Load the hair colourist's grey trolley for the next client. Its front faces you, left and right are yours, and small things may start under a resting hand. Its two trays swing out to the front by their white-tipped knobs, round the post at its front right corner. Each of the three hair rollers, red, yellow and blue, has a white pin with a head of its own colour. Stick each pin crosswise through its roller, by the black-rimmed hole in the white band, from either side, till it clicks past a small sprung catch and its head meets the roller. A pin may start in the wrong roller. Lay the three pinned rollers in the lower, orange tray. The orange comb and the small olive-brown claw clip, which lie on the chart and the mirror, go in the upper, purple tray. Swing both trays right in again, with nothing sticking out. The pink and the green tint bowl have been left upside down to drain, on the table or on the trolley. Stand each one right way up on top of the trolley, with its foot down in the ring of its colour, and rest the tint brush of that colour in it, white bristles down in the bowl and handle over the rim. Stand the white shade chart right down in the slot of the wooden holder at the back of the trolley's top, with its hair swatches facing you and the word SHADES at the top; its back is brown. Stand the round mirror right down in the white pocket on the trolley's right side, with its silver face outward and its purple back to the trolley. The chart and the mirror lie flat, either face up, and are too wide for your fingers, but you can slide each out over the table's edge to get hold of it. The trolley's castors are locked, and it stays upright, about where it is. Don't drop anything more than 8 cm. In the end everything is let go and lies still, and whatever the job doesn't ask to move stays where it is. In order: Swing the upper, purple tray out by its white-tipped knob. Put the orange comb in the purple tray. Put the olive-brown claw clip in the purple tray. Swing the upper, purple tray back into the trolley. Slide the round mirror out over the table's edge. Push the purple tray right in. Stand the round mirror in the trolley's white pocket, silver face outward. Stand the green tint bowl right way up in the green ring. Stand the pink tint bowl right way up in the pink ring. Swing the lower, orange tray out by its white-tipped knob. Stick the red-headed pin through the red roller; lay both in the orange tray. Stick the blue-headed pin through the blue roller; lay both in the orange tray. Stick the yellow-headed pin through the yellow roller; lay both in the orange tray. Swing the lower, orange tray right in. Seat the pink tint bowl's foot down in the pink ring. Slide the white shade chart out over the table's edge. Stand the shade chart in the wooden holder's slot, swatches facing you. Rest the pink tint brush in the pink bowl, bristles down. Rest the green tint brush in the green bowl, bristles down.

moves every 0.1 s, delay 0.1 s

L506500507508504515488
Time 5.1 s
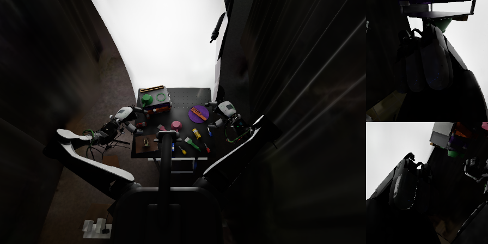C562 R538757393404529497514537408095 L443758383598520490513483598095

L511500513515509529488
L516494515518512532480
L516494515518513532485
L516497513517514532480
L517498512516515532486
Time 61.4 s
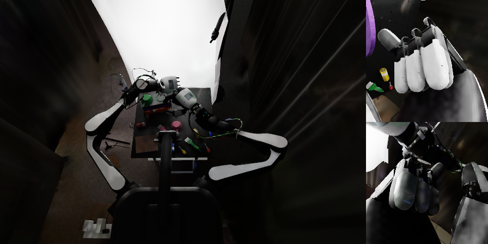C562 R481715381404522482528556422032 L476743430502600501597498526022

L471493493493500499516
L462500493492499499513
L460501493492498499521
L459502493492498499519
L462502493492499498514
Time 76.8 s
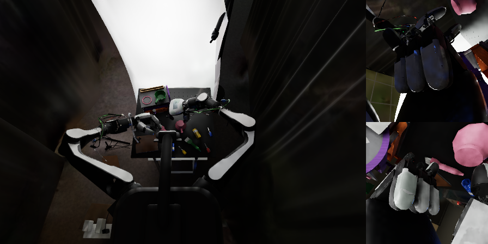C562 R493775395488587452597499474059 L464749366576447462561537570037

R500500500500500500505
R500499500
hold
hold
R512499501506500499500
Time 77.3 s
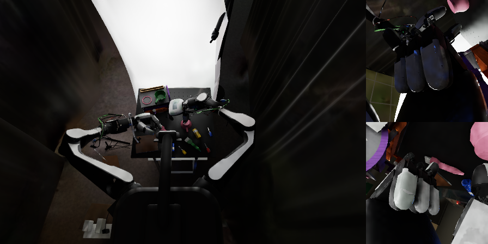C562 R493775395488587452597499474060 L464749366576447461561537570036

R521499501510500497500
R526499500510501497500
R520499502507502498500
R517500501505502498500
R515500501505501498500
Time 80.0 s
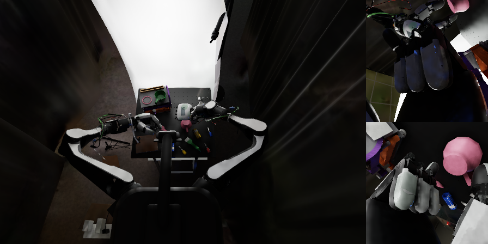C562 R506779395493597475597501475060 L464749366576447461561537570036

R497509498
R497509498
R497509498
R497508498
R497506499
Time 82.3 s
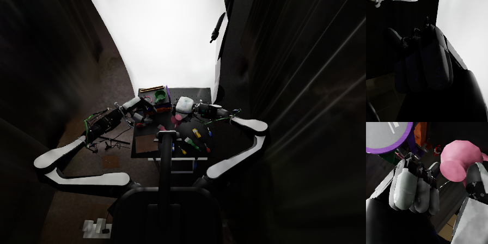C562 R492762394436567463573538443044 L460723377596501474526481595036

R473468499482519539490 L496487509527483506500
R470468497482518539490 L498494508528484506500
R469469496483517538490 L499504508529485506500
R469469496483517537490 L500514509530485507500
R469469496483517537490 L504511503517492503500
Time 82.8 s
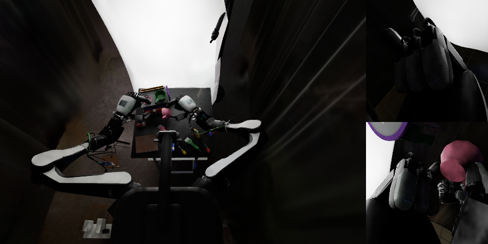C562 R480748394403506478522546414044 L455723385596525513507435576036

R469470496484517538490 L508506496503500498500
R479481496490510524490 L505502497
R488493496496503509490
R497497500
R503496504
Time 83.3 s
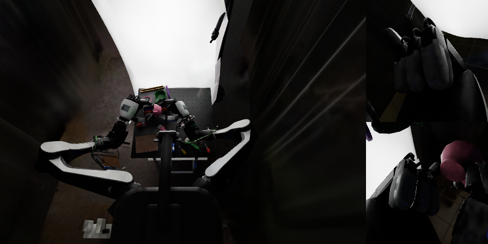C562 R471741391404472493497534406044 L457725384596524514506434575036

R504496503
R503496503
R503497503
R502499502
hold
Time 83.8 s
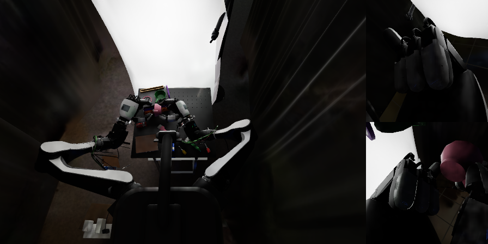C562 R471741392404472494496534406044 L457725384596524514506434575036

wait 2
L504507497500499499500
L507512495501499498500
L509514494500499497500
L511512497
L510508500
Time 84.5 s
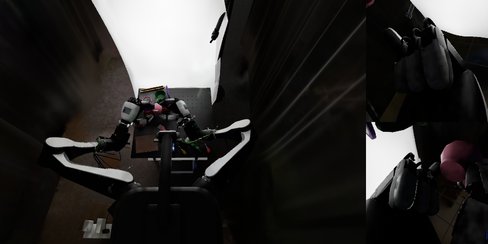C562 R471741392404472494496534406044 L459729383596522516503432574036

L509506502
L508505502
L507505502
L506504503
L505504503
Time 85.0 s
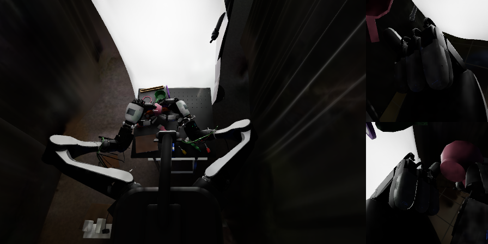C562 R471741392404472494496534406044 L463731383596521515503433574036

L503502502500500499465
L502501501500500500465
L501501501500500500479
hold
hold
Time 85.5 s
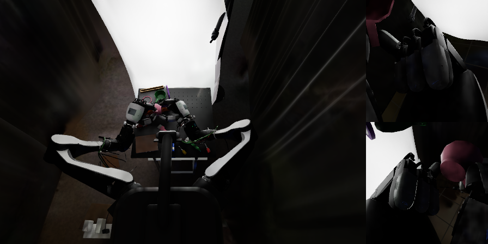C562 R471741392404473494496534406044 L464732384597520516502433574008

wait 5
R500499500500500501527
R500499500500500500527
R521491500500500500522
R541484499500499500513
R535488502501501498509 L494496508507506514496
R519497504501502496507 L488494517513511527496
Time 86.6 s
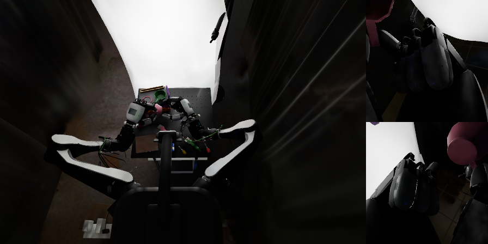C562 R481736393405470495494535406058 L465733384596526511510433573008

R504500500500500498505 L479495524517512535496
R497502496500498499505 L474497528518511536496
R497502496500499500505 L476503527517511535496
R498502497 L477506527517511535496
R498502498 L478511527518511535496
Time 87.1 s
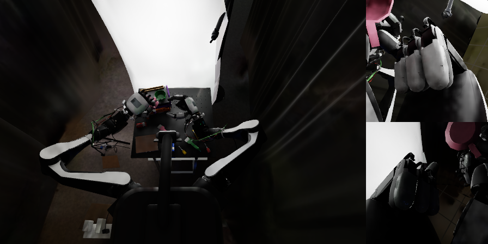C562 R483736394404471496494535407059 L457733393567574503565439546008

R498501499 L479513528519512535496
L482519527519514536496
L484522527519515537496
L485527527519515537496
L487530526519515536496
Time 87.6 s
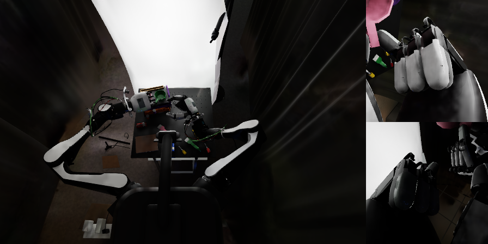C562 R482736393404471495494535406060 L448743404516597518597482514008

L494519515510509521496
L501507505503504507496
L503500501
hold
hold
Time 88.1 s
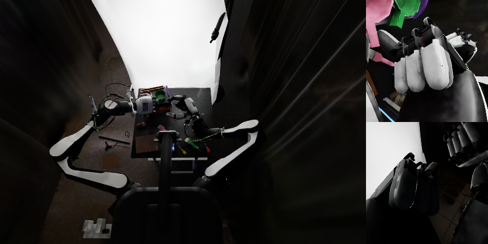C562 R482736393404471495494535406060 L446748408499597526600500505008

hold
L499503501
L500507500
L500509499
L500507499
L500506500
L499507500
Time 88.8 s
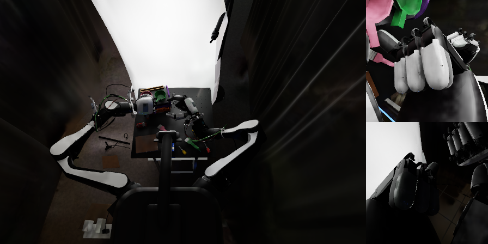C562 R482736393404471495494535406060 L447750408500596527600499504008

L499509499
L500508499
L500505500
L500502500
hold
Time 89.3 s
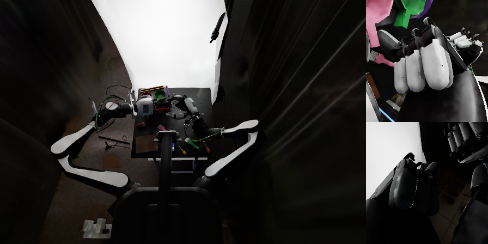C562 R482736393404471495494535406060 L447752408500596527600499504008

hold
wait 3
R525496503 L499503500
R550492506 L500504500
R569490512501502497500 L500503500499499500516
R576488517503503496500 L500503499499499500516
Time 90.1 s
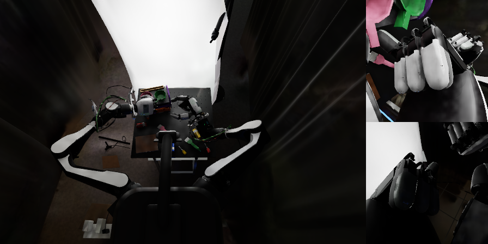C562 R494734393405468493496532405060 L447753408500596527600498505008

R575487515503503496500 L495483503500500500511
R572488513503503496500 L491463506500500500507
R571488512502502496500 L479465497507491504509
R570487512502502496500 L467481484512483509508
R570488512503502496500 L467501467515478516513
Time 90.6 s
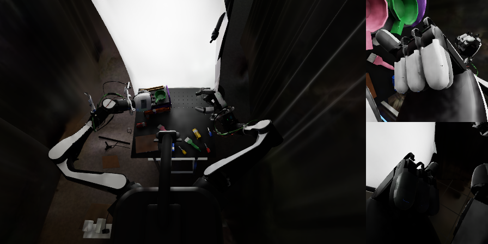C562 R527729400405469494495532405060 L439744407490595531598504518015

R569487511503501497500 L475510459517477519512
R567489511502501497500 L488518466515484516513
R566489511502501497500 L500523476513491512511
R540494507502501497500 L514543486513497504512
R513501503501501497500 L525558493516503500510
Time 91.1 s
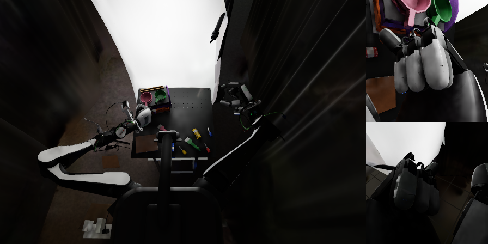C562 R557723406404472496494535406060 L433755394459581542586519547027

R499503498 L540562499517508493508
R499502499 L548563501514508485506
L536540499507505489505
L519518497502502496500
L506501500
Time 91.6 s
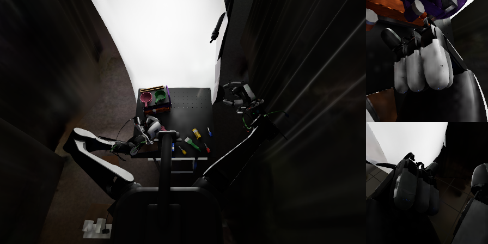C562 R557724406404472495495534406060 L446777395471575560591502542031

L501498501
hold
hold
L499501508
L497503514
L495504517
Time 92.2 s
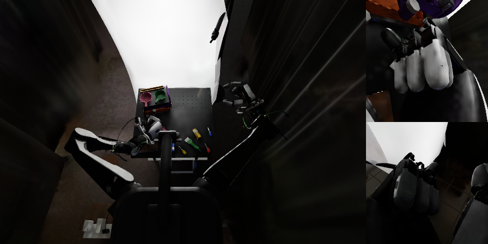C562 R557724406404472495495534406060 L445776397471574560591500542031

L496505514
L499504510
L499503508
L499503508
L499503508
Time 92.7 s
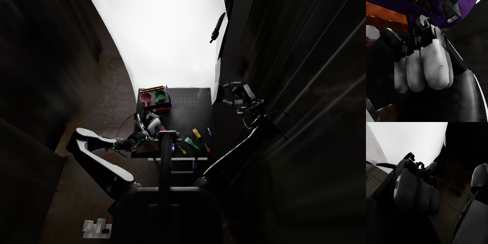C562 R557724406404472495495534406060 L444778402471574560591501542031

L499502507
L500501503500501500466
L501500499500501500466
L501500499500500500481
L500500499500500500487
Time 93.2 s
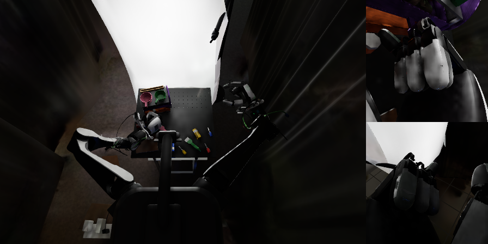C562 R557724406404472495495534406060 L444778404472575560591500541017

L499500500500500501487
L499500500500500501487
L504500491498492499507
L509501482496484497500
L514503477494480494500
L518504475493480493500
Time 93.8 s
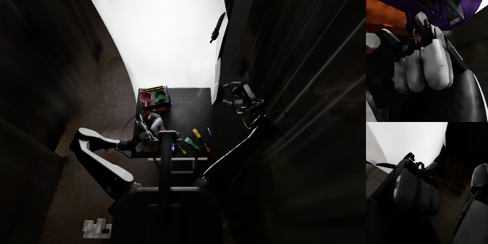C562 R557724406404472495495534406060 L447778399463576553583502555017

L521504475492480493500
L523503476492481493500
L526504477491481494500
L528504478490482496500
L530504480490482496500
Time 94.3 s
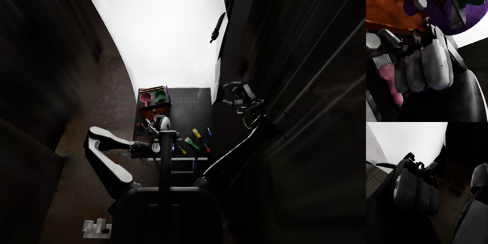C562 R557724406404472495495534406060 L455778390453583530559505580017

L532503483490483496500
L534503485491483498500
L536503486491483499500
L539504488492483499500
L541504490492483500500
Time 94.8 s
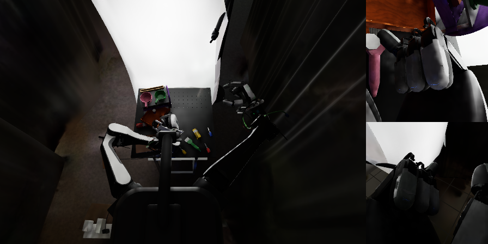C562 R557724406404472495495534406060 L466778384450586502529515595017

L542503492492484500500
L543503495492484500500
L541503498495484499500
L540503500498483498500
L536502502500485498500
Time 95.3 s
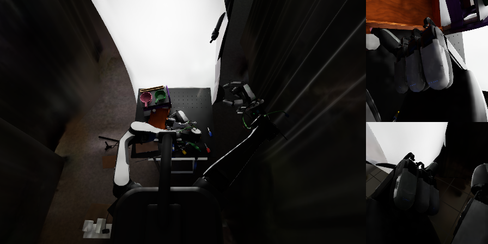C562 R557724406404472495495534406060 L479778382451584476495524597017

L532502503500487497500
L527503503500490497500
L520503502500496498500
L517503503500497498500
L516503504501497498500
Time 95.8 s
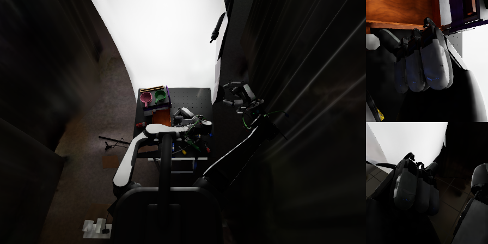C562 R557724406404472495495534406060 L487778384456584467477524594017

L517502504501496497500
L517503503500496497500
L516503504500496497500
L516502504500497498500
L513502503501499498500
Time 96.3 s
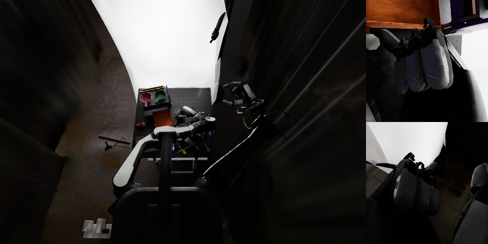C562 R557724406404472495495534406060 L491778385460584463467524591017

L510502502
L507503502500502497500
L507503502500502497500
L506502502
L507502502501502498500
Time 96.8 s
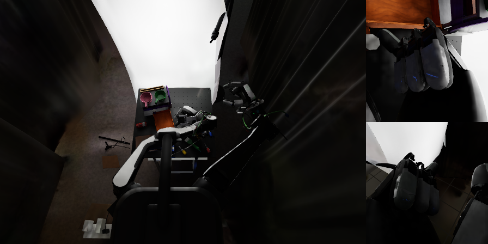C562 R557724406404472495495534406060 L491778385461584463465524591017

L506502502
L505502501
L503502501
L502502501
L501501500
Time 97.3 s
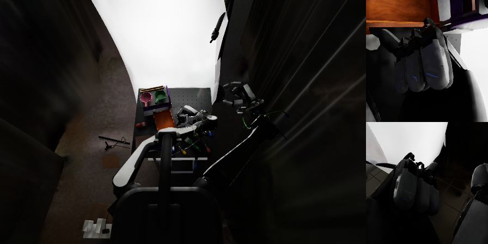C562 R557724406404472495495534406060 L493778386461585464466523591017

hold
hold
hold
hold
hold
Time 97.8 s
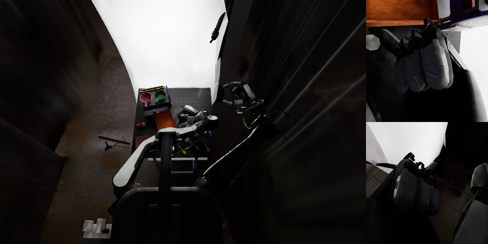C562 R557724406404472495495534406060 L493778386462585465468523592017

hold
R495506489500494484496 L499500500500499500525
R491513478499489468500 L499500500500499500525
R490515469502484462493 L494482498500502499516
R491513466506481462494 L488463497501505498511
R489518464510478466489 L478468500502513492508
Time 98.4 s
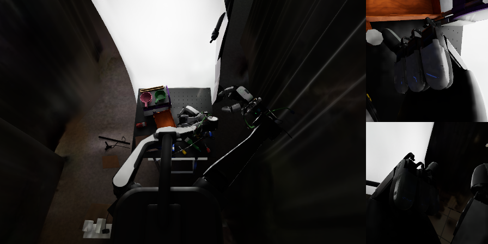C562 R552733394405518475529533410058 L495775385463587467475525593030

R493510477506486481490 L477480502503511493505
R493514476507486483494 L467491500503517489505
R490527470514479477490 L452496496505517481505
R486534461516472475491 L441493496508516474500
R486535463517471478487 L426489497511506470505
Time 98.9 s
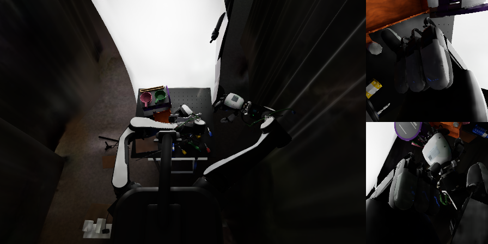C562 R547745379433559455570530436043 L487770384481596481507520598032

R487537465517471479491 L415489495512497467500
R487539466517469480490 L408490495513489466505
R487540467517468481493 L404491495513483466505
R488540469517466484495 L401494498513479467505
R487541470515465485500 L399497502512477468505
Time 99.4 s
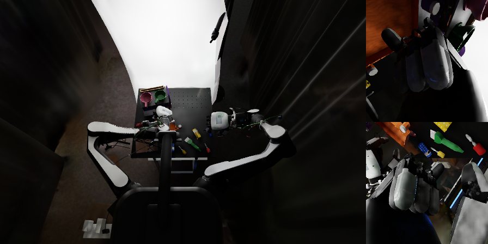C562 R543765363484589458599514491030 L462769382527596498501502600034

R486543470514463487500 L400504509510477470505
R485543471514462489500 L402510516508479473505
R490527481507477494500 L413520527504485477505
R494510492501492498500 L427528535501492484505
R498501500 L454518526501497495500
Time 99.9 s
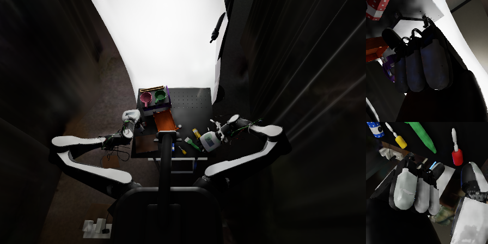C562 R538779352513595473593498537030 L432777389570568519474501596035

R501500502 L477509510500501504500
R501500502 L495500504
R501500502 L498499503
L497498504
L497498504
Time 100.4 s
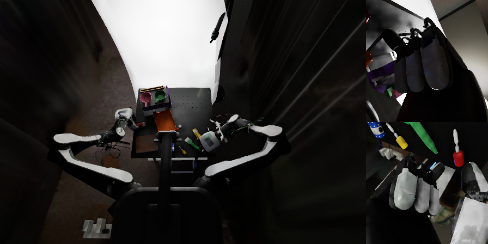C562 R538779352513595473593498537030 L426780391569570517475501597035

L498499503
L499499502
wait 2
R499509498500498500500 L503508501
R498515496 L507515501
R497516495500498500500 L509517501
